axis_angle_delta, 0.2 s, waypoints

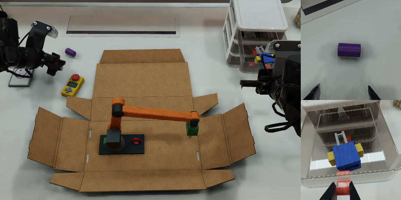R 492 -297 130, 87 -6 -49, -7 -100 0, 16. L 632 280 28, 61 -38 -70, -50 -87 3, 53. Camera 11 -7 698, 58 0 -82, 0 -100 0

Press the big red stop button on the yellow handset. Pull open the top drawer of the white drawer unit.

right position: -2.6 0.4 -0.2; rotation: 0.04 0.98 0.21 0.8; gripper: 0.0
left position: 0.8 -0.9 2.0; rotation: -0.01 -0.81 -0.58 4.4; gripper: 5.4
